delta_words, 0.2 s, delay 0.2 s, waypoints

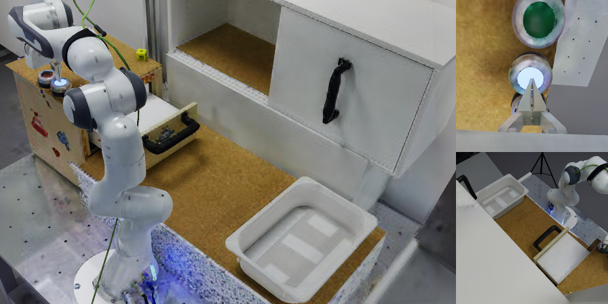R -539 1003 1501, -1 100 -1, -57 -1 -82, 0. Camera 1284, 3 66 75, 100 -5 0

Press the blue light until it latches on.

R right 3 down 10 near 2 tipaway 1 cw 1 tipright 1
